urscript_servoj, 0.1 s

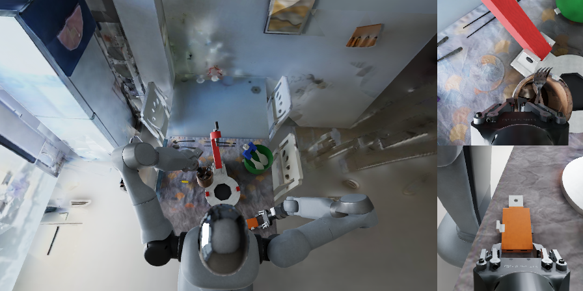R joints 42 26 -138 113 25 11 -23, 196 -222 13, -14 55 -82, 97 25 0, 54. L joints 117 71 -48 -109 -139 19 -6, 467 129 153, 24 -15 -96, -59 -81 -2, 8. Camera -87 26 1425, 50 -1 -87, 3 -100 2
servoj([0.7307, 0.4531, -2.4168, 1.9739, 0.4436, 0.1970, -0.4025]) # right
rq_move(120) # right
servoj([2.0400, 1.2405, -0.8422, -1.9078, -2.4247, 0.3372, -0.1079]) # left
rq_move(236) # left

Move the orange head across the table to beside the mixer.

servoj([0.7318, 0.4594, -2.4162, 1.9746, 0.4437, 0.1993, -0.4045]) # right
rq_move(222) # right
servoj([2.0285, 1.2553, -0.8826, -1.9769, -2.5023, 0.3097, -0.1738]) # left
rq_move(255) # left
